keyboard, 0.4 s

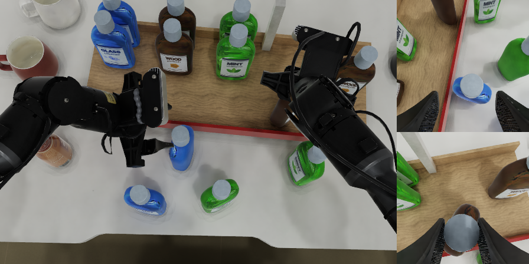R 179 656 278, 15 84 52, 96 1 -29, 31. L -56 654 198, 57 82 9, 6 7 -100, 58. Camera 864, 0 96 28, 100 0 0

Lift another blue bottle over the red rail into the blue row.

R> x15
